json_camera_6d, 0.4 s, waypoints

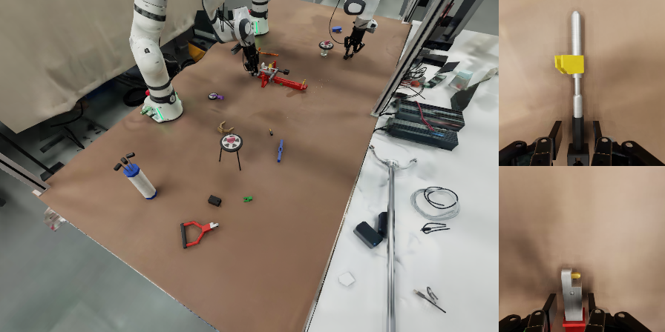R 34 -583 1405, 24 65 72, 46 -73 50, 39. L 668 -747 1509, -4 58 81, 65 63 -42, 37. Camera 852, -2 -57 -82
{"right": {"position": [0.034, -0.583, 1.405], "rotation": [-0.853, -0.216, 0.475, 0.464, -0.729, 0.503], "gripper": 0.039}, "left": {"position": [0.668, -0.747, 1.509], "rotation": [0.757, -0.513, 0.404, 0.652, 0.630, -0.422], "gripper": 0.037}}

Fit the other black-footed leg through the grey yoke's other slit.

{"right": {"position": [0.034, -0.582, 1.407], "rotation": [-0.853, -0.214, 0.477, 0.463, -0.732, 0.499], "gripper": 0.039}, "left": {"position": [0.670, -0.744, 1.511], "rotation": [0.757, -0.513, 0.404, 0.652, 0.629, -0.424], "gripper": 0.037}}
